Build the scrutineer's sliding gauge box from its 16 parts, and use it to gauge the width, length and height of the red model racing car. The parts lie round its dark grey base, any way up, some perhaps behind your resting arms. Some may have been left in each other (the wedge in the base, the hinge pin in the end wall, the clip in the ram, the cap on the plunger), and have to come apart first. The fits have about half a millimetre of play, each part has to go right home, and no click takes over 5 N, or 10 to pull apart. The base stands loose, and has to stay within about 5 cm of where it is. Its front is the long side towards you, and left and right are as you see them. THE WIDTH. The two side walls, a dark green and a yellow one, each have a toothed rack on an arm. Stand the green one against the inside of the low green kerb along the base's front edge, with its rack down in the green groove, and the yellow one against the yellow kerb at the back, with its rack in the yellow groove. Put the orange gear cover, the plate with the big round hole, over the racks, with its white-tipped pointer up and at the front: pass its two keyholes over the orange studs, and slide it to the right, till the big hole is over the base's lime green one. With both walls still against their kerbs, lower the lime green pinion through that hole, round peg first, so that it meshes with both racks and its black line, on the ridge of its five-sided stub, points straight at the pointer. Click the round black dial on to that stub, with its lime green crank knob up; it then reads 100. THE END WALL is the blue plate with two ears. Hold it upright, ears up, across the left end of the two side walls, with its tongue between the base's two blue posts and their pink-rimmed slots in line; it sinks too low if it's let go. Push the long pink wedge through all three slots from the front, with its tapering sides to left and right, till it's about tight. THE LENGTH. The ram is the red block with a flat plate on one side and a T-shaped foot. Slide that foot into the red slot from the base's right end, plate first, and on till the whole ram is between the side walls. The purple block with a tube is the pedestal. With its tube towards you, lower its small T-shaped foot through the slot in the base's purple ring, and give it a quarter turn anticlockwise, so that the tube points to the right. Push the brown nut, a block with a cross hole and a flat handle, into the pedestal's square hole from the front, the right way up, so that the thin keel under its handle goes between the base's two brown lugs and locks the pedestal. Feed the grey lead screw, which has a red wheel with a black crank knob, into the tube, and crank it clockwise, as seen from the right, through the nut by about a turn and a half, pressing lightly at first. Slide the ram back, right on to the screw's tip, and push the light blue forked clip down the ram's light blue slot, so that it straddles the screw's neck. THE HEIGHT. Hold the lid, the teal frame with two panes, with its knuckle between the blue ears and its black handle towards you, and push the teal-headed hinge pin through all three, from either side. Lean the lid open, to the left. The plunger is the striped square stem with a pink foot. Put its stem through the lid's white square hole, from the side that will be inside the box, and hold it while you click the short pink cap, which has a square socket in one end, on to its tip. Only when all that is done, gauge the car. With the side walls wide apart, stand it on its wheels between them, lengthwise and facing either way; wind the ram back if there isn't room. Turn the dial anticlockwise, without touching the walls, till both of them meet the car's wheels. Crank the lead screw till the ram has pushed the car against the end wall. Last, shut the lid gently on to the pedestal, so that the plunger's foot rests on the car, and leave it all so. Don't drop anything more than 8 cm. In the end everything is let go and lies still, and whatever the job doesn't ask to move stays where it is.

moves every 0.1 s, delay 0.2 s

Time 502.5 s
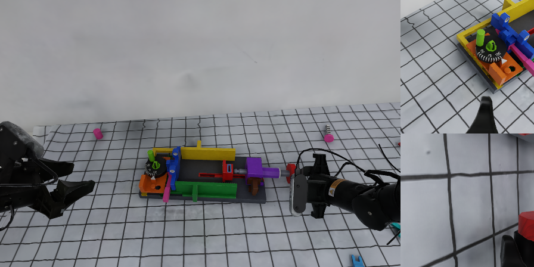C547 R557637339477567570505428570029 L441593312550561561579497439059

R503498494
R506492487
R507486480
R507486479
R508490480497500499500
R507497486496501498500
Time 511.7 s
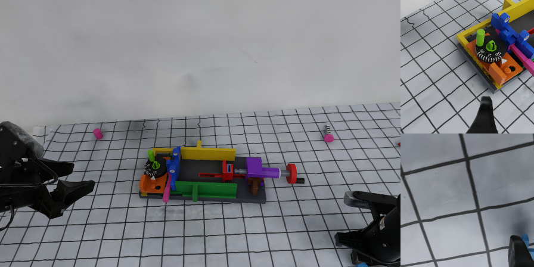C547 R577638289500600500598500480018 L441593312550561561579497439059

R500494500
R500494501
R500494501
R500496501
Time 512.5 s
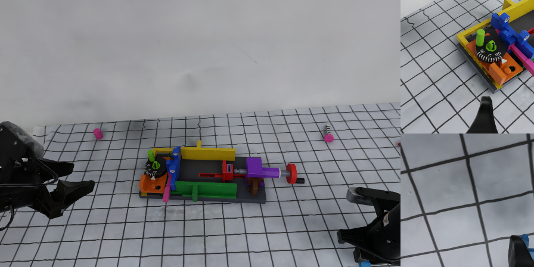C547 R577637289501600500598500480018 L441593312550561561579497439059

R496498503500502502490 L501503500499503503500
R491497506500505504490 L502505499498505505500
R480495512499511509490 L503511497497509511500
R472493517498516512490 L502515497497512516500
R466491521497518515490 L500517497497514519495
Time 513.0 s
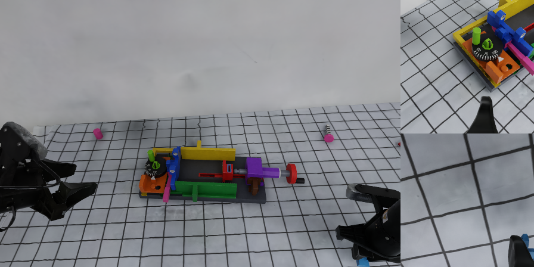C547 R574635292497600501597503476018 L443594311550564558576499435059

R463490522497519516490 L498517498497515520495
R463489522496519516490 L496515500498515521494
R462489522496519516490 L495513502499515521500
R473493515496513512490 L495509504500510515500
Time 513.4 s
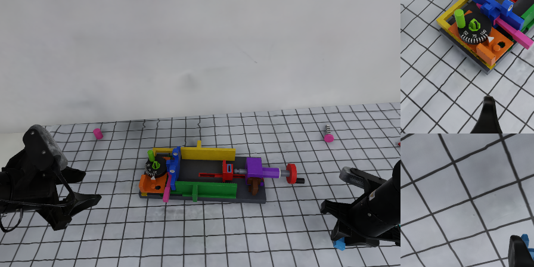C547 R564632300480598502587518455018 L444599308546576547562510422054

R473492515496512512490 L494507505500510515500
R471490517496512513490 L495507506501511516500
R475491515497510511490 L495505506501509513500
R473489516496511512490 L495505507502510514494
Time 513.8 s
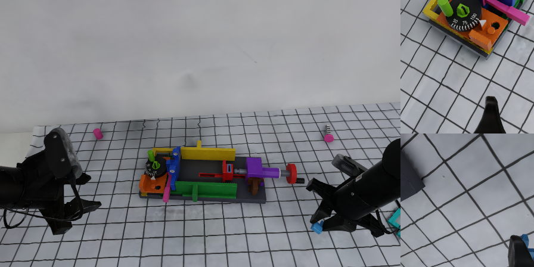C547 R553627307465594504574530440018 L444602308538584540546520414053

R471487518495512513490 L495504508503511515494
R475489515496510512490 L495503508503510513500
R473488517496510513490 L495502509503510514500
R471486519495511514490 L496501511504512515500
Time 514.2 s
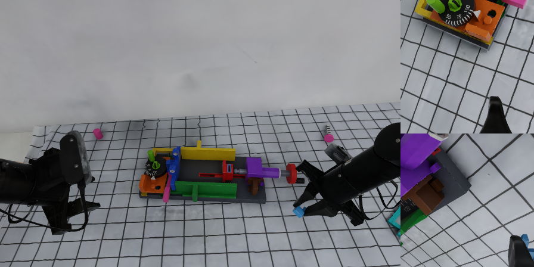C547 R546623312455589506563536431018 L444604309531587538535527410048

R474487516496509512490 L496500511504510513500
R473484517495510513490 L497499513504511514495
R472482519495510515490 L498498514505512515495
R475485517495508513490 L498498513505510513500
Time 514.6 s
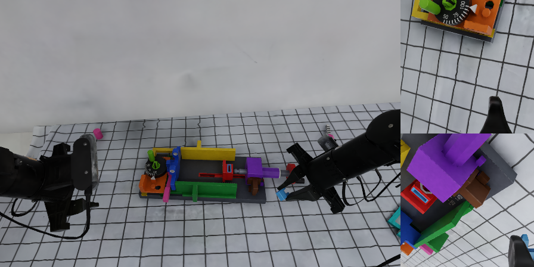C547 R538618318445583509549542423018 L443604310524590537519533407046

R474483518495509514490 L498496514506510513500
R473480519494509515490 L499495516506511513500
R476482516495508514490 L500495516506510512500
R475480518495508515490 L501494517507511512494
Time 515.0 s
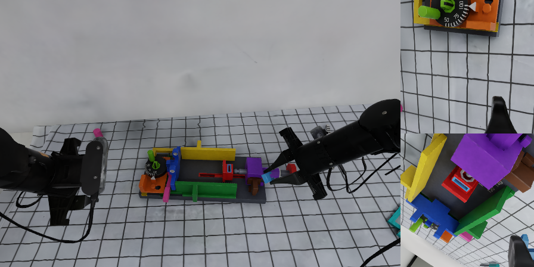C547 R530612325434574513534545417018 L444604313517591538501539408043

R474478519494508516490 L503493518508512513494
R477480517495507514490 L503493517507511512500
R477478517494507516490 L504491518508512512500
R477475519494507517490 L506490519508512512500
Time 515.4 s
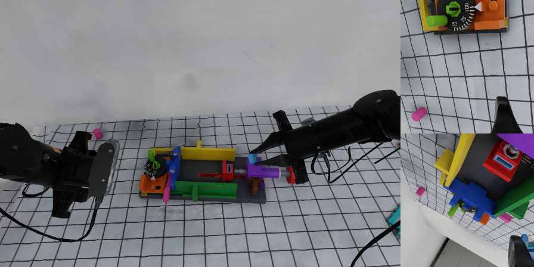C547 R523605332424563517518545413018 L445602316511590542484543411038

R479478517495505515490 L506491518508511511500
R479475518494505516490 L508489518509512511495
R478473518494506517490 L510488519509513512495
R481476516494505515490 L510488518508512510500
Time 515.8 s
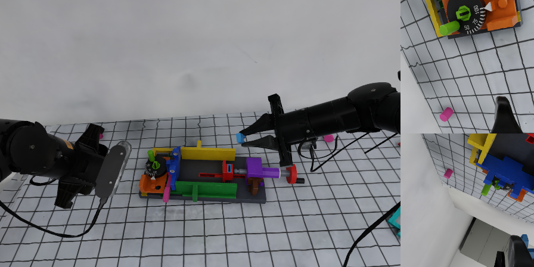C547 R516596339415549521502542410018 L447600320506588547465546418035

R482474516494505516490 L513487519509513511500
R482471518494505518490 L515485520511514511500
R485476515495504515490 L513487518510512509500
R487480511495502513490 L516484519511513510494
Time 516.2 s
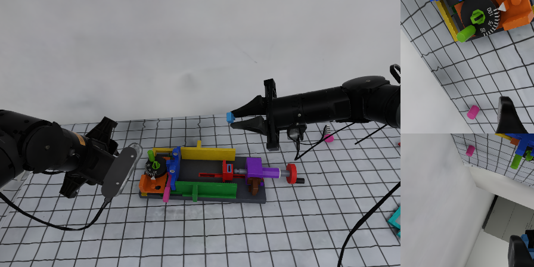C547 R511587345409534525489537408018 L451597324504584554449548428034

R489484509496502511490 L521482519512515512495
R492490505497501507490 L527479520514518513500
R495496502498500504490 L530477520515519513500
R496500500 L533476519515519512500
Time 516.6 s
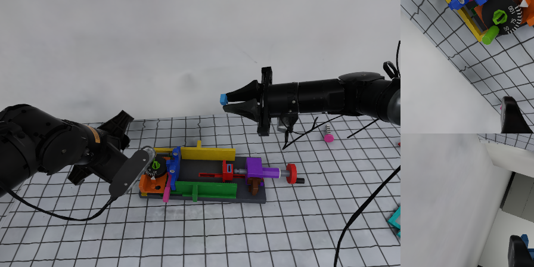C547 R509582348407526527482533407018 L456593328503579561434548442029

R497501500 L535475518515519511500
R497501500 L537474515515519511500
R497501500 L539474513516520511500
R498501499 L542473510516520511500
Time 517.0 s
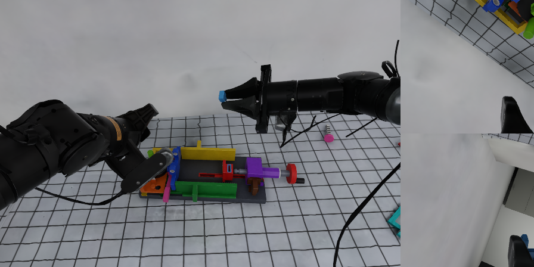C547 R508581349407525527482532407018 L468586332509569571417545466029

R498501499 L543473508516520510500
L532480506512514507500
L532480504512514506500
L533480502512515506500
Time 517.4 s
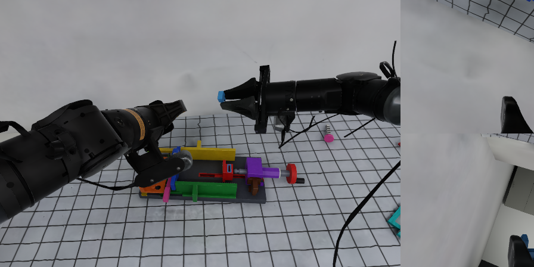C547 R508581349407525526482532407018 L478580334516561578409540487029

L531482502511513505500
L530483501510512505500
L527484500509511505500
L525485499508510504500
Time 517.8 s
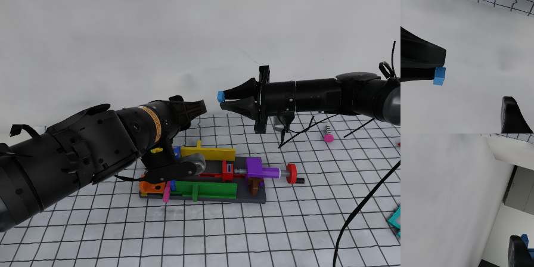C547 R508581349407525526483532407018 L486575334524554581406534504029

L522487500508509503500
L519489500507508502500
L515491501506506502500
L514492501504505501500
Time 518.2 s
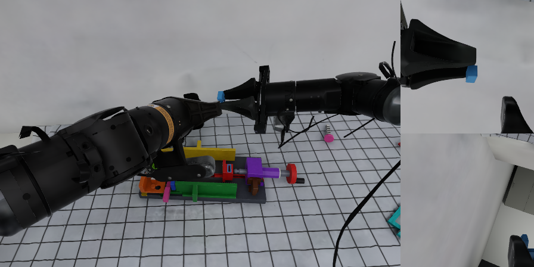C547 R508581349407525526483532407018 L492573333528550582406531514029

L514492501504505501500
L514492500504505501500
L514492500505506501500
L513492500505505501500
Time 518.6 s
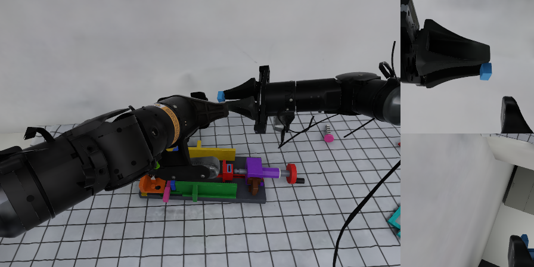C547 R508581349407525526483532407018 L494571332531548582406530518029

L511494501504504501500
L508496501502503501500
L506496502
L506496502
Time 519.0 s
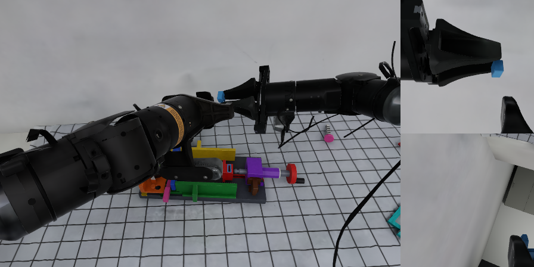C547 R508581349407525526483532407018 L496571332532547582406528521029

L506497502
L505498502
L504498501
L503498501
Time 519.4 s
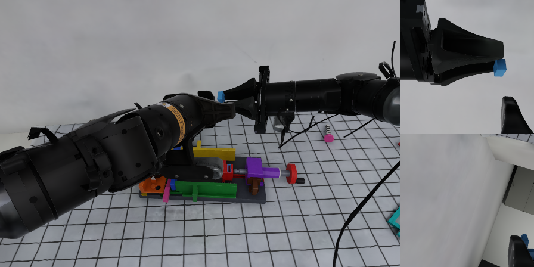C547 R508581349407525526483531407018 L496570332533547582406528522029

L502498501
hold
hold
hold
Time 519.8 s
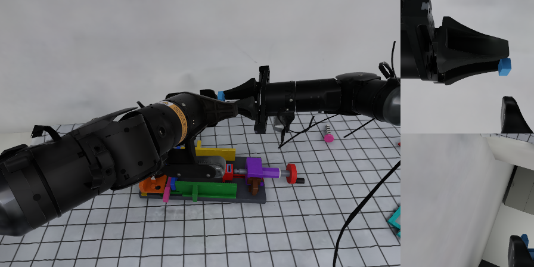C547 R508581349407525526483531407018 L497570333534546582407528523029

hold
L501502504
L503503507
L507506516501499500500
L510508522
L507507518
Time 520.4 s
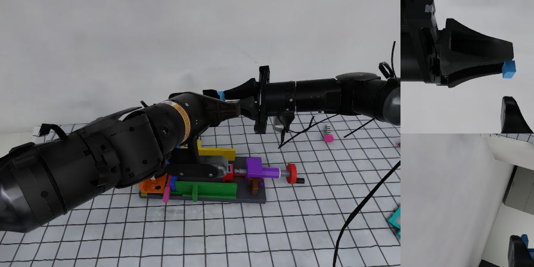C547 R508581349407525526483531407018 L500571335534546582407527524029

L505507518
L504506517
L503505517
L502505515
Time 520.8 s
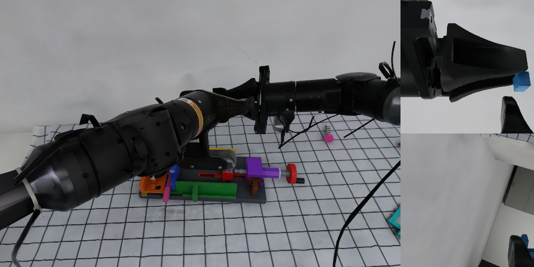C547 R508581348407525526483531407018 L502574340534546582407527524029

L501504512
L501503511
L500502510501499499500
L500502510
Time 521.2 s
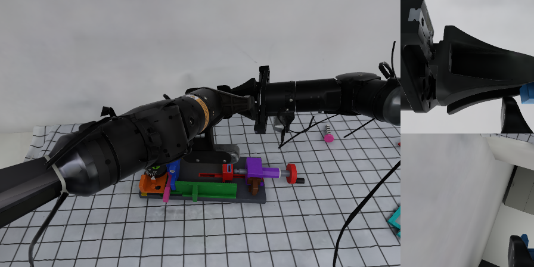C547 R508581348407525526483531407018 L504576344534546582407527524029

L499502508
L499501507
L498500506
L497500505
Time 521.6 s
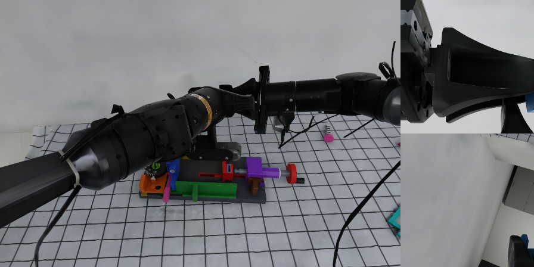C547 R508581348407525526483531407018 L505577346534545582407527524029

L497500504
L497500503
L497499502
L496499502500499499471
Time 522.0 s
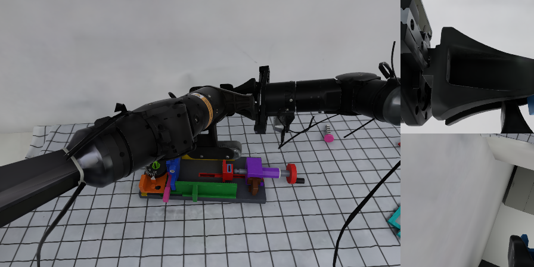C547 R508582348407525526483531407018 L505577347534545582407527524029

L496499502500499499471
L498499502500499499485
L499499500500499499492
L500499500500499499492
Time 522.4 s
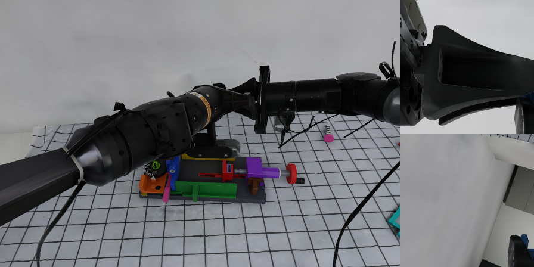C547 R508581349407525526482531407018 L504577347534545583407527523009

L499499500500499499492
hold
hold
hold
